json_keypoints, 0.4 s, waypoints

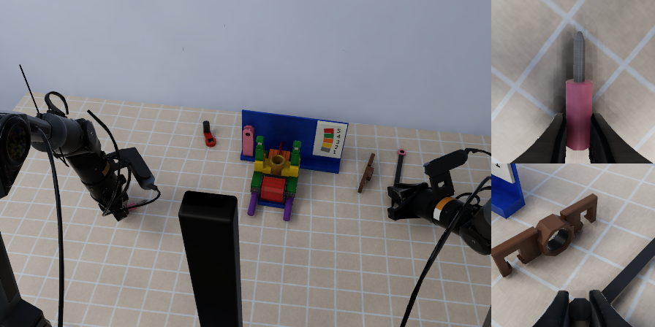R 449 -270 23, 71 49 -50, 56 -83 0, 13. L 326 281 15, 11 -13 -99, -77 -64 0, 13. Camera -191 -49 766, 67 10 -74, 15 -99 0
{"right": {"points": [363.2, -328.2, 83.3, 439.5, -256.0, 23.0, 457.9, -283.0, 22.9]}, "left": {"points": [312.8, 296.7, 133.1, 312.8, 270.3, 14.9, 338.3, 291.4, 14.8]}}

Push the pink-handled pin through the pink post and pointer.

{"right": {"points": [376.3, -317.0, 167.4, 458.7, -250.5, 110.1, 471.4, -265.3, 114.6]}, "left": {"points": [331.8, 272.8, 197.1, 340.0, 236.5, 82.6, 353.3, 251.3, 80.6]}}
